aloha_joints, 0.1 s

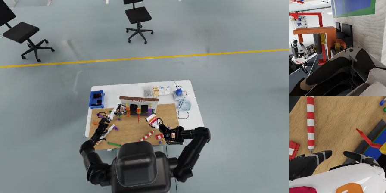R joints 77 -41 -19 118 -93 -18 -44, 359 -61 207, 8 32 -94, 75 60 27, 20, tips -24 123 188, -26 165 195, -32 130 140, -50 131 137, -69 135 136. L joints -37 20 -28 -48 44 -5 -31, 497 139 219, 12 -99 3, 98 12 13, 21, tips 25 125 189, 26 168 194, 33 132 138, 50 134 137, 68 137 134. Camera 8 -25 1314, 49 -1 -87, -2 -100 0
[-0.648, 0.352, -0.482, -0.840, 0.760, -0.091, -0.545, 0.21, 0.025, 0.125, 0.189, 0.026, 0.168, 0.194, 0.033, 0.132, 0.138, 0.050, 0.134, 0.137, 0.068, 0.137, 0.134, 1.345, -0.707, -0.332, 2.055, -1.629, -0.308, -0.762, 0.20, -0.024, 0.123, 0.188, -0.026, 0.165, 0.195, -0.032, 0.130, 0.140, -0.050, 0.131, 0.137, -0.069, 0.135, 0.136]

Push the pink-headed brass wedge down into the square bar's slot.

[-0.624, 0.347, -0.546, -0.851, 0.811, -0.098, -0.527, 0.32, 0.025, 0.124, 0.189, 0.026, 0.169, 0.194, 0.033, 0.132, 0.138, 0.050, 0.134, 0.137, 0.068, 0.137, 0.134, 0.776, -0.741, 0.137, 2.000, -1.893, -0.077, -0.777, 0.26, -0.024, 0.124, 0.188, -0.026, 0.165, 0.194, -0.032, 0.130, 0.140, -0.050, 0.131, 0.137, -0.069, 0.135, 0.136]
